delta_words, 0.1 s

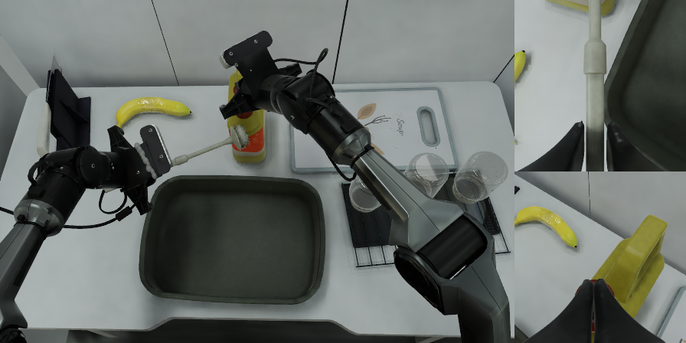R -56 612 487, -45 64 62, 81 0 59, 0. L -226 692 365, 22 87 44, 37 34 -86, 15. Camera 869, -4 89 46, 100 5 0

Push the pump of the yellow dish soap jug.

R down 5 tipnear 1 tipright 1 L away 7 tipaway 1 close 15
